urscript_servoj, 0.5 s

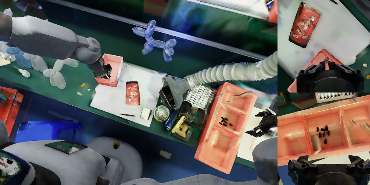R joints -125 -41 22 49 67 21 -63, 437 -671 150, 4 10 -99, 94 -35 0, 100. L joints 122 74 -59 -103 -43 6 36, 452 85 119, 9 -9 -99, -70 70 -13, 10. Camera 144 -198 966, 31 11 -94, 33 -95 0
servoj([-2.1740, -0.7176, 0.3785, 0.8479, 1.1752, 0.3733, -1.1057]) # right
rq_move(4) # right
servoj([2.1360, 1.2897, -1.0354, -1.7892, -0.7465, 0.1079, 0.6251]) # left
rq_move(231) # left

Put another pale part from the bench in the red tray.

rq_move(0) # right
servoj([2.3534, 1.4429, -1.3342, -1.5974, -1.2188, 0.5469, 0.6125]) # left
rq_move(241) # left
